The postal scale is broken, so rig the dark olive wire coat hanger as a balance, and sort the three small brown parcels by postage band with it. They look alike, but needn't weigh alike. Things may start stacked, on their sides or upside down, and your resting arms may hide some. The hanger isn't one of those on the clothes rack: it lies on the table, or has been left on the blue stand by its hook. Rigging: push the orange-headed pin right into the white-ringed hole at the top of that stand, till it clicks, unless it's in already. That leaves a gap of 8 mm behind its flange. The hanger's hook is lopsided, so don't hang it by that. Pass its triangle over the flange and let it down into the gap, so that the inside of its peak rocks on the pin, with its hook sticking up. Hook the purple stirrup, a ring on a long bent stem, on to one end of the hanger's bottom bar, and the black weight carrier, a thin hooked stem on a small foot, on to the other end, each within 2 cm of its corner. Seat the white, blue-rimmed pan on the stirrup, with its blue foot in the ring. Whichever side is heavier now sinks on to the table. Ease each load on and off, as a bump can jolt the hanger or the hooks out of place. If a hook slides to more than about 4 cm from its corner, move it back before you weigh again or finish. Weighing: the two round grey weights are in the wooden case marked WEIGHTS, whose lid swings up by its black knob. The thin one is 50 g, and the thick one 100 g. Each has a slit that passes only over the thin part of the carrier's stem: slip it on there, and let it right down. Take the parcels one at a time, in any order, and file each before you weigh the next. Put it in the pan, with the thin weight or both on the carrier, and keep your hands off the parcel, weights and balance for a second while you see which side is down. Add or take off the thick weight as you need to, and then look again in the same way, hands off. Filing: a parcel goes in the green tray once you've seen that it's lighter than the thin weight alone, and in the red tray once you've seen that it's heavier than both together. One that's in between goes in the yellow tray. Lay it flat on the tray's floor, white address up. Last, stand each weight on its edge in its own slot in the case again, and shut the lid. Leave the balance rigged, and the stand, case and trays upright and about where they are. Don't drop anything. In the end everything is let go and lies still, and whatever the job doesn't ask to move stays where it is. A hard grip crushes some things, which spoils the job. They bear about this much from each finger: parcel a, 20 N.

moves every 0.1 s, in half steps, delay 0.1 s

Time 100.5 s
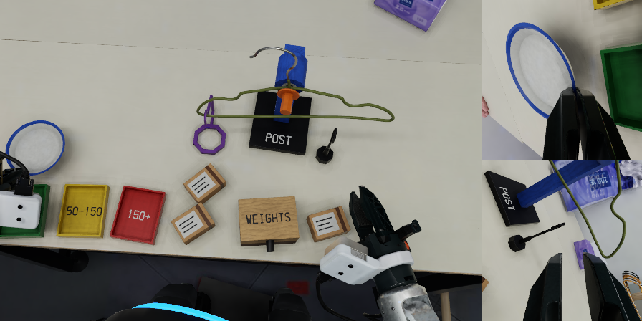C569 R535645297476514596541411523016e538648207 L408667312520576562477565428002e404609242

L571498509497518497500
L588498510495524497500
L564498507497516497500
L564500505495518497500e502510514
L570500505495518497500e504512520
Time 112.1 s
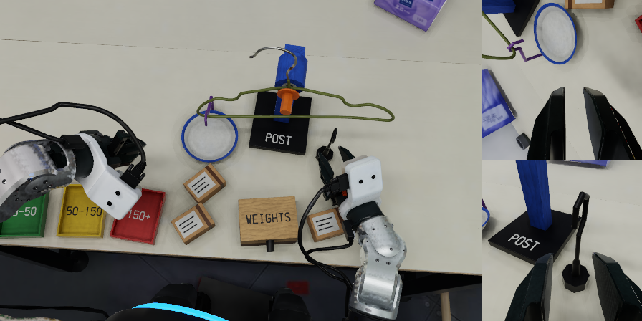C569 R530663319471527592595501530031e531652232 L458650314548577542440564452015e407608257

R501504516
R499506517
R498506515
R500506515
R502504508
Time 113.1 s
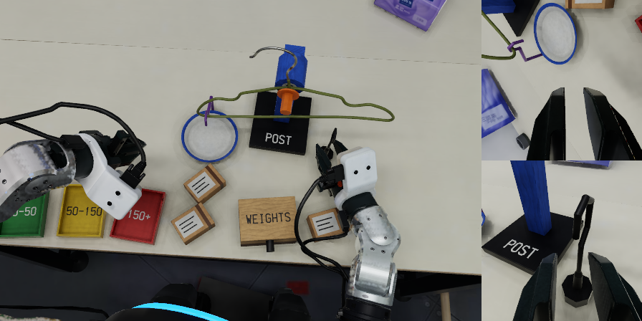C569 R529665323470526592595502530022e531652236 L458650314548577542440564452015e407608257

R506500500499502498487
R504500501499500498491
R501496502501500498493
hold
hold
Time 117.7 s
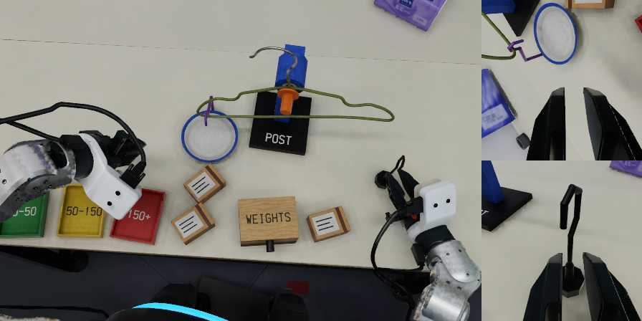C569 R556666310474530592596501527016e543649229 L458650314548577542440564452015e407608257

R507482473
R504488478513508501516
R499492482519514501516
R498494486519514501509
R497492490523516500500
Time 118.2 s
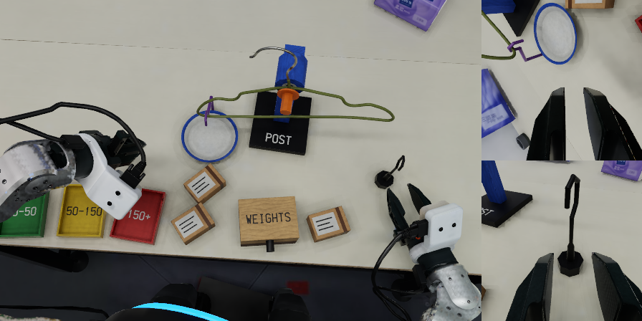C569 R557664303479524595598500522031e539651222 L458650314548577542440564452015e407608257

R495496491528522502500
R491502492533528505500
R493506491532530503500
R494506493523520500500
R496506495510510497500
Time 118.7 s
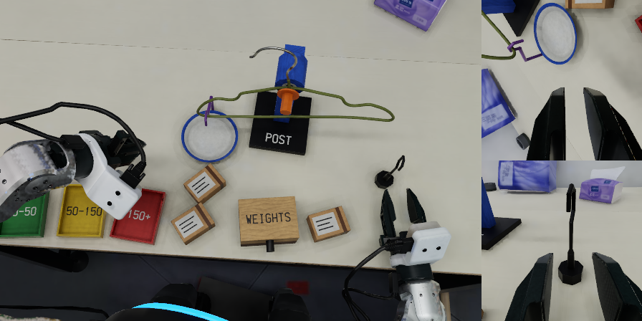C569 R556664302496502600600502504031e530653220 L458650314548577542440564452015e407608257

R497504497
R495506497
R493506498
R494504500
R494504500
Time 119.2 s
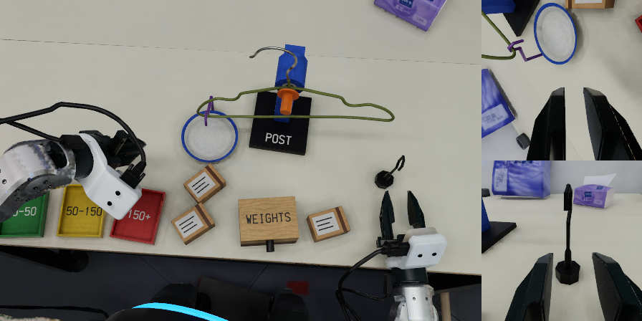C569 R557664302499500600600501501031e528654220 L458650314548577542440564452015e407608257

R494502502
hold
hold
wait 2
R501500516
R500500529
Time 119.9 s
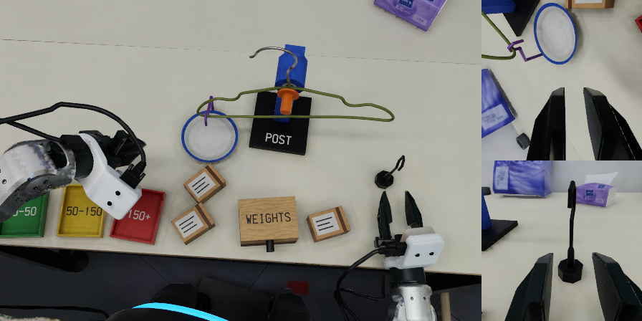C569 R556664302499500600600500501031e528654221 L458650314548577542440564452015e407608257

R500502535
R499506527
R502506522
R502504520
R502502520
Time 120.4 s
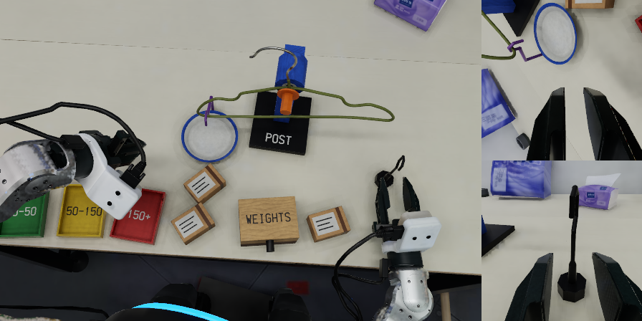C569 R556664307499500600600500501031e529654225 L458650314548577542440564452015e407608257

R501502518
R501502518
R501502516
R501502512
R500502506
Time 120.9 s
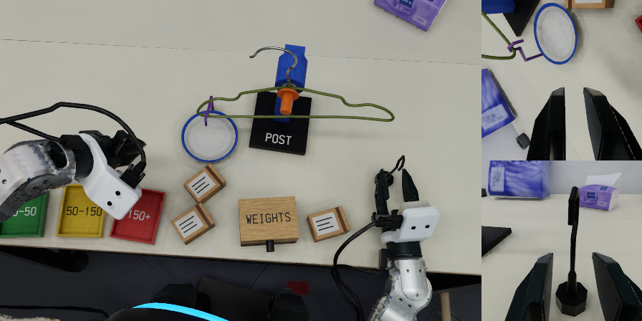C569 R556664311499500600600500501031e530653228 L458650314548577542440564452015e407608257

R501500504500500500492
R501498504500500500492
R501498504500500500484
R499498504500500500485
R499500502500500500487
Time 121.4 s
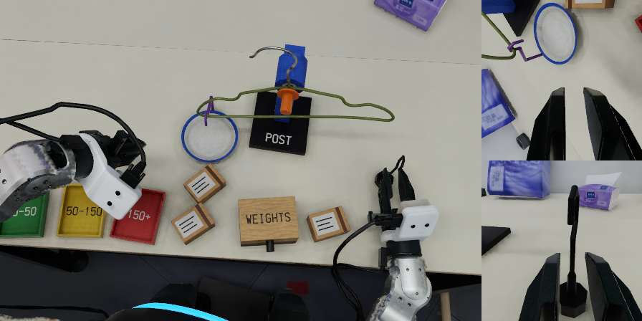C569 R556664312499500600600500501016e530653228 L458650314548577542440564452015e407608257

R501500502500500500491
R500500500500500500493
hold
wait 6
R503474503500498500497
R506446507500496500497
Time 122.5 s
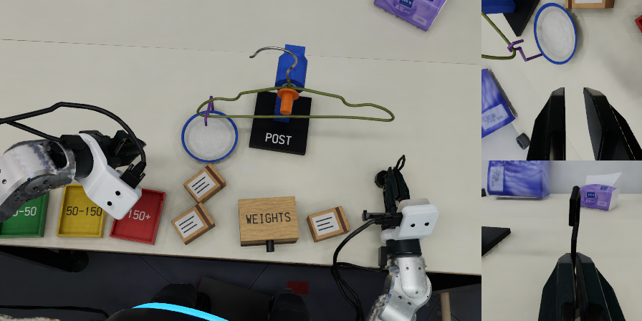C569 R556664312499500600600500501004e531653229 L458650314548577542440564452015e407608257

R518420526502484499497
R531410543502476499497
R522426562501476502497
R504448565499482504497
R494478545498490507497
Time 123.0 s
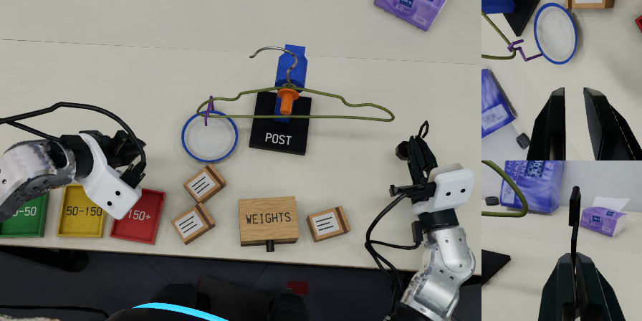C569 R560648320487500599599497513004e539649235 L458650314548577542440564452015e407608257

R475492543499494504497
R460500543
R460496543
R462498526
R463498515
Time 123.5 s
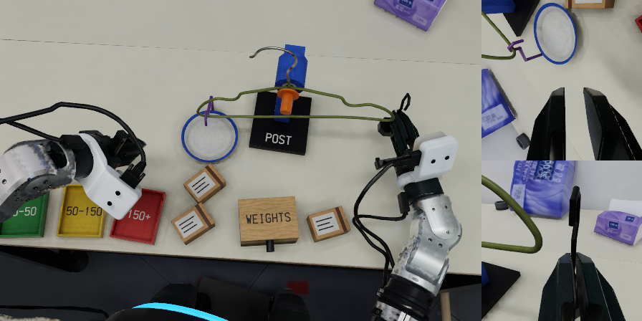C569 R553648329483501598598500517004e539647242 L458650314548577542440564452015e407608257

R459496510
R476494505
R480494504
R483494505
R478494504
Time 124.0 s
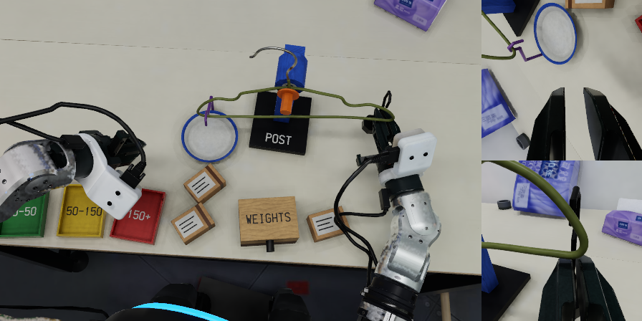C569 R547648330483501599599500517004e535648242 L458650314548577542440564452015e407608257

R480494504
R482494503
R483494505
R483494505
R488494503
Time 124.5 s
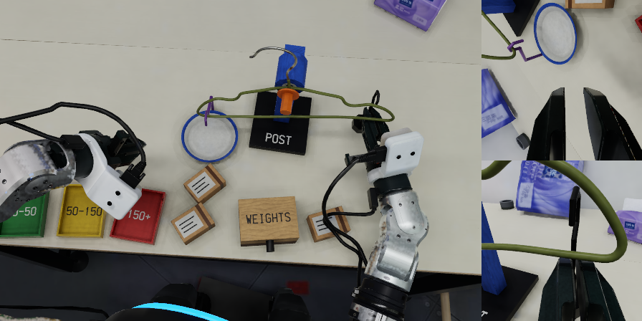C569 R543649331483501599599500517004e533649242 L458650314548577542440564452015e407608257

R494494502
R499494502
R499494502
R497494503
R497494503
R499494502
R499494502
R499496502
R500498500
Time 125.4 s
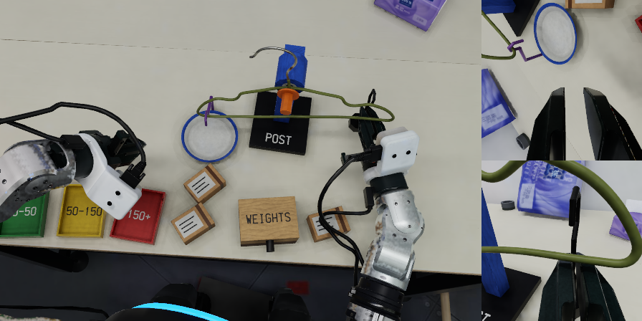C569 R542648331483500599599499517004e533649242 L458650314548577542440564452015e407608257

hold
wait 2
R498500486
R499498473500502500497
R498498465
R498498463
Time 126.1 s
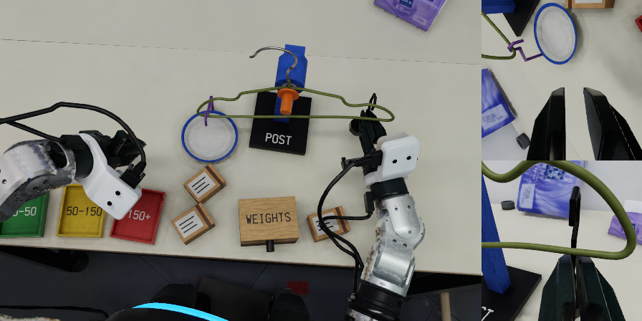C569 R542648329483500599599499517004e532650240 L458650314548577542440564452015e407608257

R501510473
R503522482
R512526492
R523532493
R530532496
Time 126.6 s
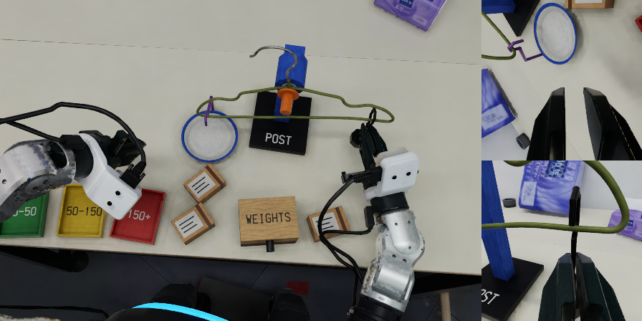C569 R543651324483500599599498517004e532652236 L458650314548577542440564452015e407608257

R526528497
R512526499
R504524499
R498520501
R498516499
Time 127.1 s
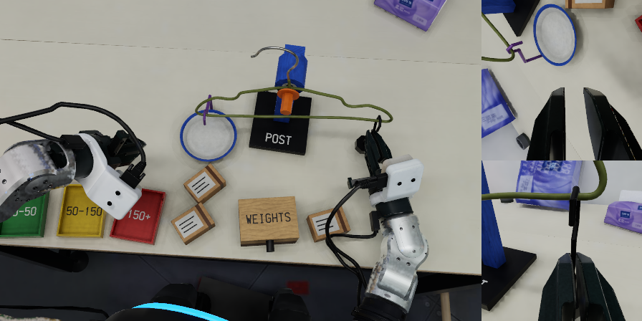C569 R545656324483500599599498517004e533651237 L458650314548577542440564452015e407608257

R496516499
R496518499
R494524500
R494522500
R496516499
